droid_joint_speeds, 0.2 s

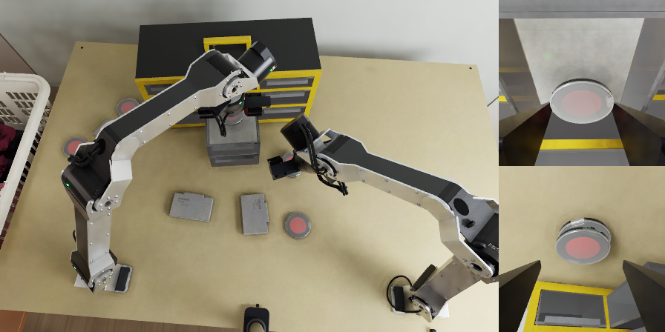R joints 48 102 67 -30 10 22, 302 -68 49, 41 17 -90, -39 92 0, 88. L joints -39 116 108 -67 -17 -47, 371 93 141, 38 6 -92, -14 99 1, 61. Camera -45 22 794, 40 3 -92, 7 -100 0

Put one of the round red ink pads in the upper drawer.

[0.01, 0.06, -0.02, 0.09, 0.00, 0.00, 0.00, 0.08, 0.11, 0.02, 0.11, 0.02, 0.08, 0.39]
